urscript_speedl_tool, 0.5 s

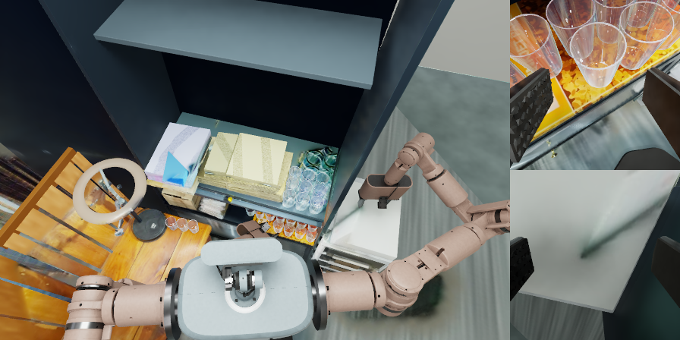R 445 1090 502, -2 100 -1, -100 -2 0, 82. L 68 1379 504, 52 71 47, 66 1 -75, 64. Camera 1483, 0 86 52, 100 0 0

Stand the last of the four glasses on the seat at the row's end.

speedl(in_tool([0.000, 0.000, 0.000, 0.00, 0.00, 0.00]), a=5) # right
rq_move(1) # right
speedl(in_tool([0.008, -0.012, 0.050, -0.29, 0.01, 0.29]), a=5) # left
rq_move(54) # left
